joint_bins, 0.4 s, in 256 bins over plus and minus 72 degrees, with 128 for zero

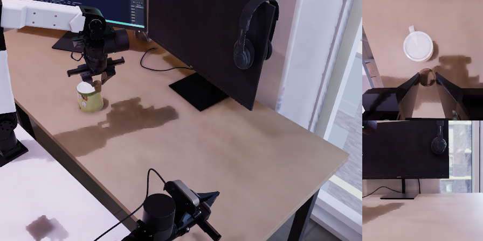R joints -23 97 79 -73 -19 -92, 295 -68 129, 9 32 -94, 93 -36 -3, 27. Camera -254 -951 862, 54 52 -66, 69 -72 -1

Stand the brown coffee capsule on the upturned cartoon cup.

143 121 118 137 129 144 46
